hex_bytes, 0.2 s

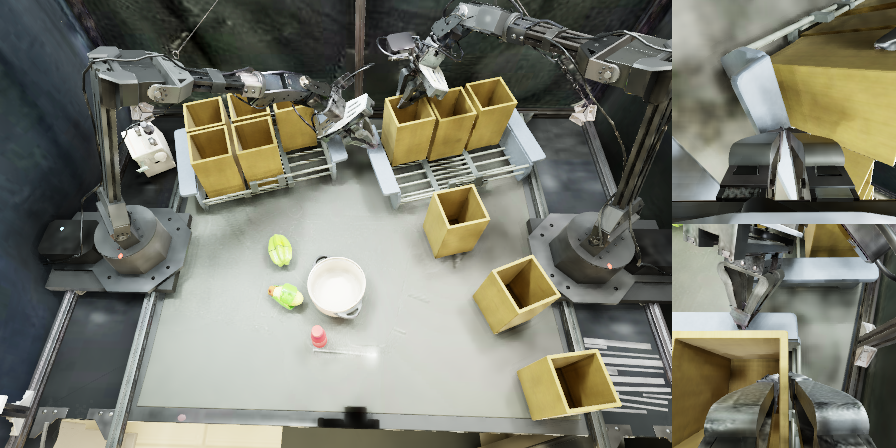R 128 678 692, -51 85 -13, -25 0 97, 6. L 66 738 624, 73 68 -7, 68 -73 -9, 0. Camera 831, -2 87 49, 100 3 0

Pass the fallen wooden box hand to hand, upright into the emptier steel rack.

7C780C85E800800800FFF8018098027F58017FFF9C
